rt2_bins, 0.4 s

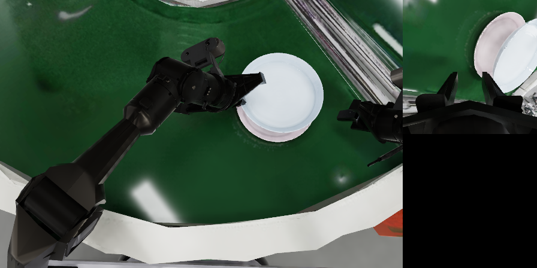R 381 -298 90, 28 45 -85, 24 83 51, 36. L 410 -76 82, 16 -47 -87, -27 82 -50, 4. Camera 153 8 865, 22 -1 -97, 6 -100 3

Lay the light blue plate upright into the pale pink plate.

0 132 136 120 128 128 128 149 125 126 106 132 122 129 255
